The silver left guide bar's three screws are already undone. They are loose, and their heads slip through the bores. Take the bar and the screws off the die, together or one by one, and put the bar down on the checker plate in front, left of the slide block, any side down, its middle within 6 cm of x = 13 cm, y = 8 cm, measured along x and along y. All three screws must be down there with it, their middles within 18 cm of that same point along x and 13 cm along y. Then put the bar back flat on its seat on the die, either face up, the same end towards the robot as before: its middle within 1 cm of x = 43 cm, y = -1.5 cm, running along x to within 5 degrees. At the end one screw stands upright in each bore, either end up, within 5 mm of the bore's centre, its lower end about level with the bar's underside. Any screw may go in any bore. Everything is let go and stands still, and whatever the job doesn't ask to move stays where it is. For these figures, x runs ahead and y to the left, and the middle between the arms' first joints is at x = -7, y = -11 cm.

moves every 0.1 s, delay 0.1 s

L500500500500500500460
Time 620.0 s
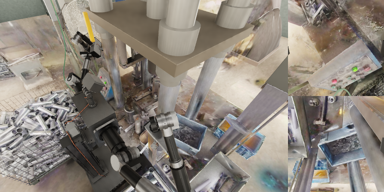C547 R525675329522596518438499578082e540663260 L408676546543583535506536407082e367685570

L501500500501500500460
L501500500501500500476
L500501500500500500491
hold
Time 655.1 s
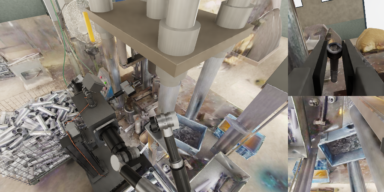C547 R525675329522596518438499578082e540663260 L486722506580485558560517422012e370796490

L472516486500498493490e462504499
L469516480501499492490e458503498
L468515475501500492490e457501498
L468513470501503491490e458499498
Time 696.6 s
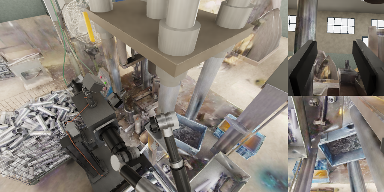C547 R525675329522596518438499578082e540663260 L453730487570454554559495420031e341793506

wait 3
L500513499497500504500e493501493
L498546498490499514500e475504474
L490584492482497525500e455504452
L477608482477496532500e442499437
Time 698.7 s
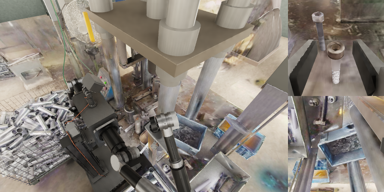C547 R525675329522596518438499578082e540663260 L437796474570537562566501425031e311789472

hold
hold
L500500500500500500469
L500500500500500500469
L500500500500500500488
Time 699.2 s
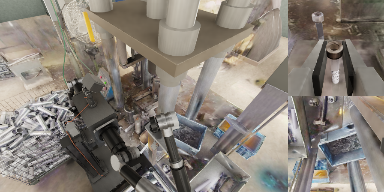C547 R525675329522596518438499578082e540663260 L437796474569537562566501425012e311789472

L500500500500500500488
L500500500500500500488
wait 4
L509486504503501494490e504502508
L529450513509505481490e516507526
L546409516516509468490e531511546
L545384509521513461490e541509559
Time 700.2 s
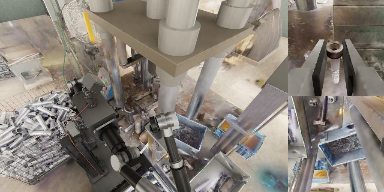C547 R525675329522596518438499578082e540663260 L446781477578517560562495422012e316791479

L533383495523516461490e542504562
L518405484521515469490e536498553
L507442485514510482490e523497534
L501478494506504493490e509498514
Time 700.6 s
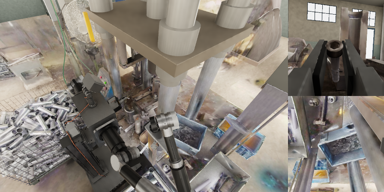C547 R525675329522596518438499578082e540663260 L458738474583461539541495409012e330792500

L500496499
hold
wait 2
L502498504499499500490e503501498
L508495515498494500490e513504495
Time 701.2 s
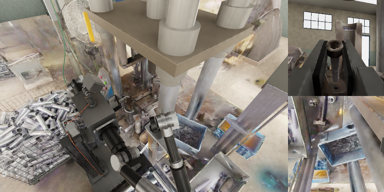C547 R525675329522596518438499578082e540663260 L458735474582457536539496408012e333792503

L515491530496489501490e527508492
L521488540494485502490e541510488
L525488547492483504490e552509484
L529490548489482507490e561507480
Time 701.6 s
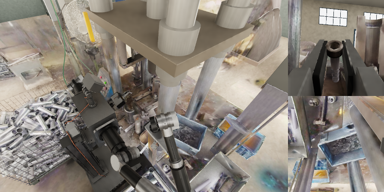C547 R525675329522596518438499578082e540663260 L465732488576463554555492417012e346795499

L531493544486484510490e568503477
L533497535485488513490e571497475
L535502524484492516490e571492473
L536505510484497517490e569486471
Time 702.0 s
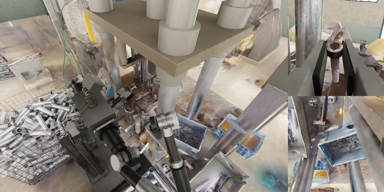C547 R525675329522596518438499578082e540663260 L478732505566489574574490433012e373795490

L536504495485502518490e564482471
L533503484486506518490e558479471
L529501476488509516490e548478474
L524499474491511513490e537480478
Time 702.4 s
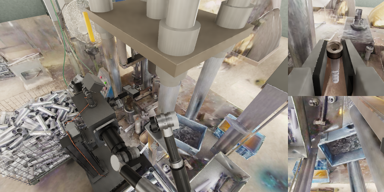C547 R525675329522596518438499578082e540663260 L492735503567524570573497432012e397789479

L517498477494510509490e526485484
L509498485497505505490e515490490
L504498494e507496496
L501499499
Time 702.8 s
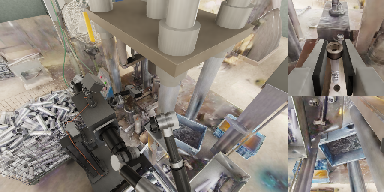C547 R525675329522596518438499578082e540663260 L498735495570537561566500425012e407783473

hold
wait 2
L500508500e493504502
L500524500e481512505
L499528500e477514505
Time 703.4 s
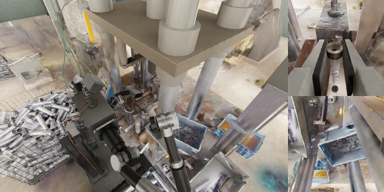C547 R525675329522596518438499578082e540663260 L498736495570537561566499424012e407784473

L499516501e488507502
L500504500
hold
hold
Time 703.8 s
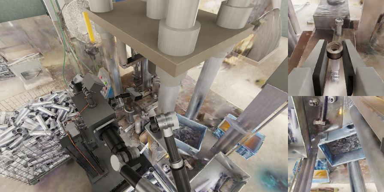C547 R525675329522596518438499578082e540663260 L498743495570538560565500424012e401787474

hold
L500507501e494503502
L499519501e484508505
L498523501e481509505
L499513500e490505502
L500504500
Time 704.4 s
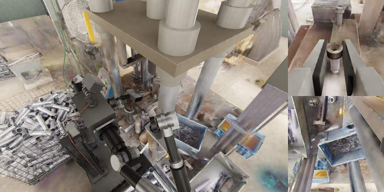C547 R525675329522596518438499578082e540663260 L498748495570538560565499424012e397789475

hold
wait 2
L500500500500500500522
L500500500500500500522
L500500500500500500512
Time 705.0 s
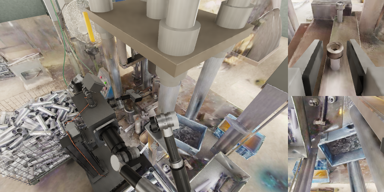C547 R525675329522596518438499578082e540663260 L498749495570538560565500424027e396789475

hold
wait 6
L497490498e507497497
L491472493e519490490
L491468491e521489489
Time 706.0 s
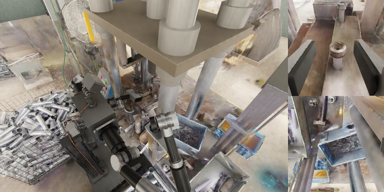C547 R525675329522596518438499578082e540663260 L497747494569538561566501425033e397789475

L496483494e511494494
L499496498
hold
hold
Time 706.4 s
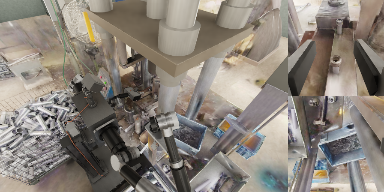C547 R525675329522596518438499578082e540663260 L495740493570538561565500424033e402787473

hold
L498499503500499499500e498501502
L494499512502496496500e490505507
L487498521505492491500e479511514
L479498526508490488500e467515520
L472495527510490485500e458517524
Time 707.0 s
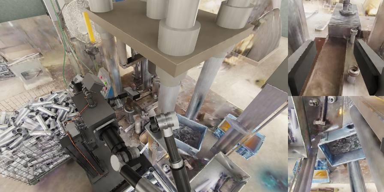C547 R525675329522596518438499578082e540663260 L491738499568527568572496430033e396789476

L467492522513492482500e449517527
L464490512515496481500e441515529
L463491500516500482500e436511529
L464491486517505484500e433506528
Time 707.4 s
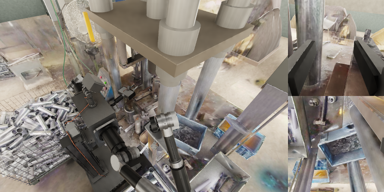C547 R525675329522596518438499578082e540663260 L477733506564493576575488435033e374795487

L467494473517510486500e432501527
L469499464516514489500e434496525
L471505458514516492500e438492523
L474509457511516495500e447489519
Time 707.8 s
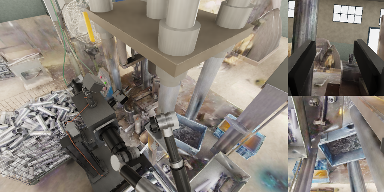C547 R525675329522596518438499578082e540663260 L464730493571462559561490421033e348796498

L478510461508515498500e457489515
L483510470506511500500e468490511
L490507482504507500500e481494506
L497503493e493497502
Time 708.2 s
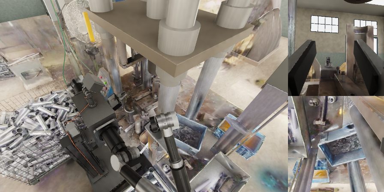C547 R525675329522596518438499578082e540663260 L455733478579454540544497410033e331792503

hold
hold
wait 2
L500510505497497504500e496502490
L500536517490491513500e486504471
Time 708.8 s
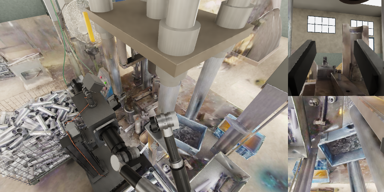C547 R525675329522596518438499578082e540663260 L455735477580455539543498410033e328791502

L496569526482486523500e475505450
L486596524477483531500e467501435
L474607512477484534500e466495430
L468595500480488530500e471491439
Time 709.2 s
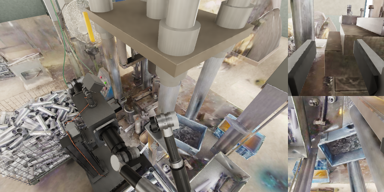C547 R525675329522596518438499578082e540663260 L451766487578498563562496422033e319792484

L475562495487493520500e482492461
L489525496495497508500e494496483
L498504499
hold
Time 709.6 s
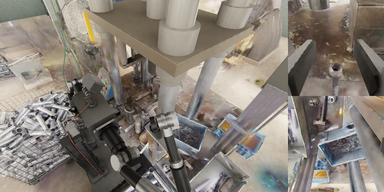C547 R525675329522596518438499578082e540663260 L443788486569526567570500428033e311789469

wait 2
L501509501498500503500e501500497
L501524502494500508500e503501493
L501525502493500508500e504501493
L501512501497500504500e502501496
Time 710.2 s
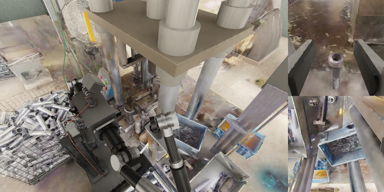C547 R525675329522596518438499578082e540663260 L443794486567534566570501428033e312789468

L500502500
hold
hold
hold
L500500500500500500467
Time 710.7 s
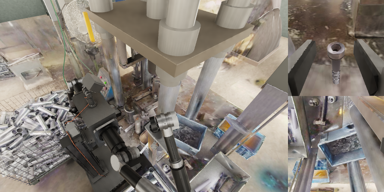C547 R525675329522596518438499578082e540663260 L443795486566537565570501428033e313789467

L500500500500500500467
L500500500500500500488
L500500500500500500488
L500500500500500500488
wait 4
L503492505502499498490e506503503
L511471516508496492490e519509512
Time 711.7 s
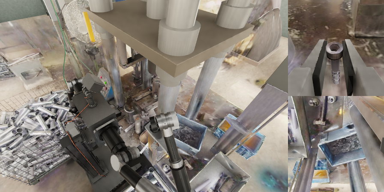C547 R525675329522596518438499578082e540663260 L443795487566536566570502429012e314790468

L519442527514492484490e537516523
L521419530518490477490e552518533
L517404527521489471490e560516540
L507401519521490469490e562510542
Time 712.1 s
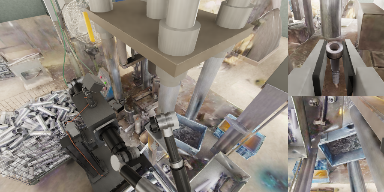C547 R525675329522596518438499578082e540663260 L449768498561503579579497439012e329795477

L499409509518492470490e557504539
L494428502514494475490e547500531
L494457499509497485490e529498519
L498484499504499494490e510499508
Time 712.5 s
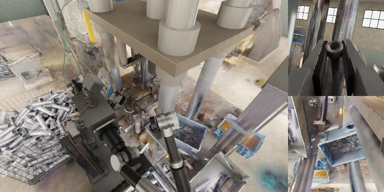C547 R525675329522596518438499578082e540663260 L449734502545462581581479445012e350797491

L500497500
hold
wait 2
L502500502498499501490e505500498
L508501508494496503490e520501494
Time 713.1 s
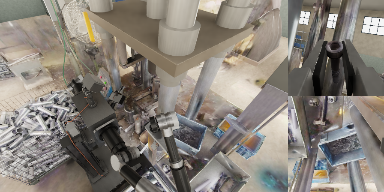C547 R525675329522596518438499578082e540663260 L449732502544460580581478445012e353797492

L517503512489494505490e540501488
L526504512484493508490e556498482
L533505505480494512490e569493476
L539504494478499515490e575486472
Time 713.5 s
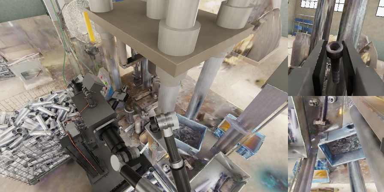C547 R525675329522596518438499578082e540663260 L457735506539481590588479458012e370796487

L543502480478504517490e574479470
L543499467481509519490e570473468
L539495458484513518490e560471469
L532493457487514516490e549472472
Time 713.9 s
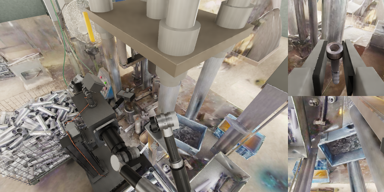C547 R525675329522596518438499578082e540663260 L474737497545521587589492456012e399788475

L523492462492513513490e535476478
L513493476496508507490e520485487
L504496491498503502490e507494495
L501499498
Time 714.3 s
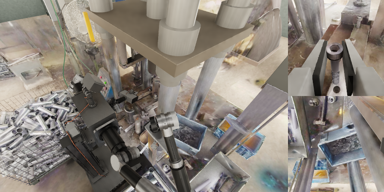C547 R525675329522596518438499578082e540663260 L482735484552537577583500444012e412780467

hold
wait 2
L500507501e494505503
L500522501e483512507
L499526501e480514507
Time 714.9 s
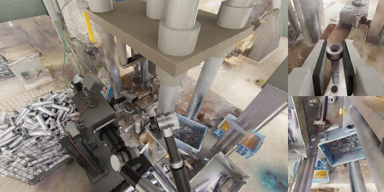C547 R525675329522596518438499578082e540663260 L482737484553538576582499443012e412780467

L499515500e489508504
L499504500
hold
hold
